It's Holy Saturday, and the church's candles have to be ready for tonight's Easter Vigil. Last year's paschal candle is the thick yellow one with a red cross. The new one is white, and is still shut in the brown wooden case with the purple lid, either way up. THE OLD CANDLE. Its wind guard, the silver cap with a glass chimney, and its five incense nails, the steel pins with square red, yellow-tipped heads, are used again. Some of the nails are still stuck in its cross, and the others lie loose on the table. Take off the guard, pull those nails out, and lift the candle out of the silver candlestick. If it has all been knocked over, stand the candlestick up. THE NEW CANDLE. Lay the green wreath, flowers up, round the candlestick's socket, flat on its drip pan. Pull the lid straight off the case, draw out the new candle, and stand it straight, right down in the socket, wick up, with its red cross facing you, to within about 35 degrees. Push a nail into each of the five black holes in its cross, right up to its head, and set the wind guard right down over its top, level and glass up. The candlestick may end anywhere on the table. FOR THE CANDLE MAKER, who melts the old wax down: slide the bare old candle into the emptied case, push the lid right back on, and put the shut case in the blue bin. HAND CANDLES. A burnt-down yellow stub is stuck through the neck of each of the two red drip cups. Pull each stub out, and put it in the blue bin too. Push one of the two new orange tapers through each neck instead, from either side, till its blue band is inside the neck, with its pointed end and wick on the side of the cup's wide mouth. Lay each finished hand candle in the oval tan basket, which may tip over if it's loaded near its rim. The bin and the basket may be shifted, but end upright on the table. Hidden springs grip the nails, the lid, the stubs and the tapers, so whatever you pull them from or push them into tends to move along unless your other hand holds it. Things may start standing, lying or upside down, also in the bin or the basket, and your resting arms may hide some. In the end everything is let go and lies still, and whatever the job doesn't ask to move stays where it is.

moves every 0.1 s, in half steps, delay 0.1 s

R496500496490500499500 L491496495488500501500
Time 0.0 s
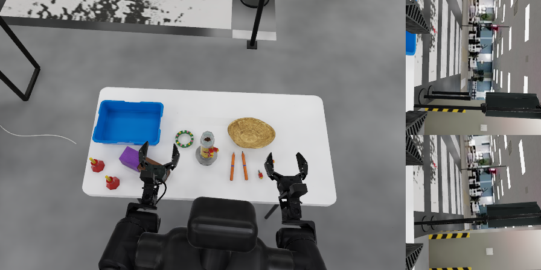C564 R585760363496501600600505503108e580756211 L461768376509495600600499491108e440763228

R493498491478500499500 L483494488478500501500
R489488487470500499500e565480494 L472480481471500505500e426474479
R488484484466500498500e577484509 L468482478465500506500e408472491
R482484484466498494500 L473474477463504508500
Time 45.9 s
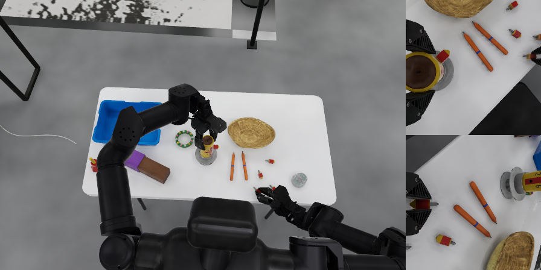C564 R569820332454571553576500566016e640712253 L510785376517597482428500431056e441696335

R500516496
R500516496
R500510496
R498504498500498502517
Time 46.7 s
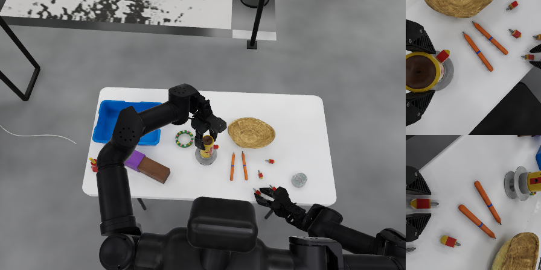C564 R569823332454571553575500566030e640714253 L510785376517597482428500431056e441696335

hold
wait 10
R507474491
R516448482
R493440511500488498500
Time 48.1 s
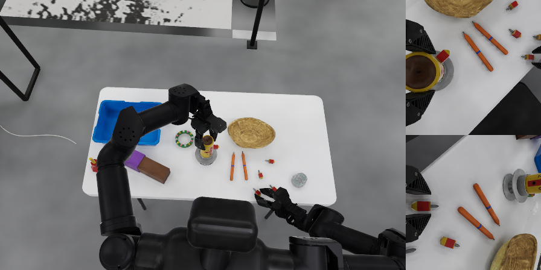C564 R570818330453571553575501566030e641711253 L510785376517597482428500431056e441696335

R461444542500474498500
R448446568504472500500
R450456569506476501500
R452464565504478500500
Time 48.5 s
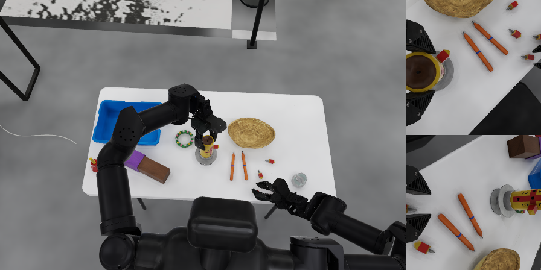C564 R561810337444572542561501579030e641710255 L510785376517597482428500431056e441696335

R470474547504486500500
R472474549504488498500
R462476550500482498500
R450462565504478500500
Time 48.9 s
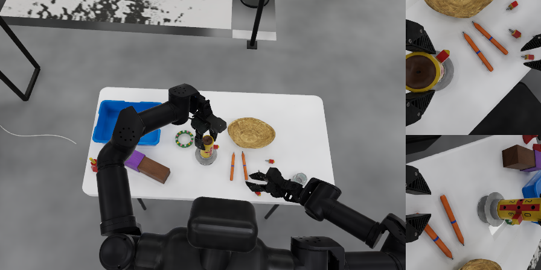C564 R554806344440572534550501586030e639715261 L510785376517597482428500431056e441696335

R468470551504486500500
R470474549504486500500
R462474550502480500500
R453466561502478500500
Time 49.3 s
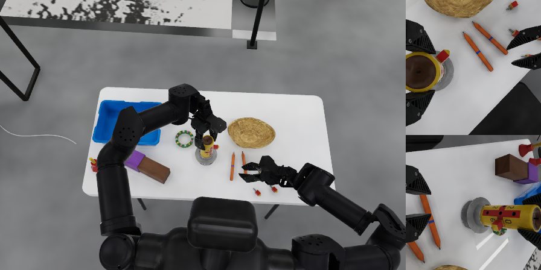C564 R546801353435572526538501593030e635721269 L510785376517597482428500431056e441696335

R468472549502486500500
R468472549504486500500e471524541
R462476548502482498500e462526552
R451466559502480500500
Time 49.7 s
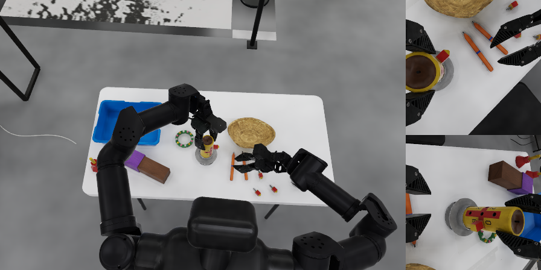C564 R538797361433572517525500597030e628725279 L510785376517597482428500431056e441696335

R455466557502480500500
R460472552502482500500
R467476544502486500500
R476482533502490500500
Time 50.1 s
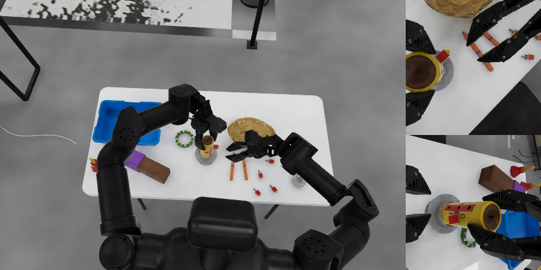C564 R530791370431572508511500599030e621728290 L510785376517597482428500431056e441696335

R481484526502492500500
R483488522500492500500
R484488520500494500500
R486490518502496500500
